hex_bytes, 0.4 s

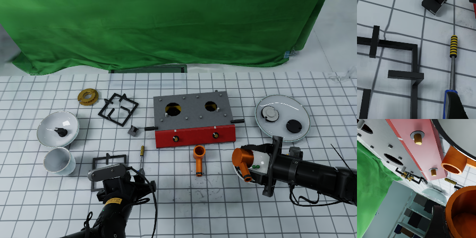R 174 571 202, -77 48 42, -19 46 -87, 48. L -118 612 171, 9 67 73, 96 -24 11, 33. Camera 676, 0 87 49, 100 0 0

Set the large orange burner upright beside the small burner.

66586195B736A461FAF4D9F78BB84B6A86941ACA8B
